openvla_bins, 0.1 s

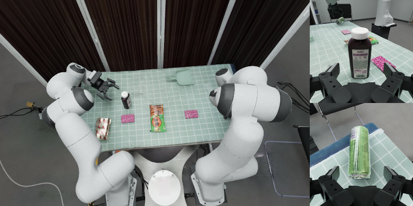R 525 41 1182, 50 64 58, -50 76 -42, 85. L -264 -61 1215, 85 52 10, -43 80 -43, 85. Camera 1158, -1 -47 -88

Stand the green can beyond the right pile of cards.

128 128 128 128 128 128 255 128 128 128 128 128 128 254
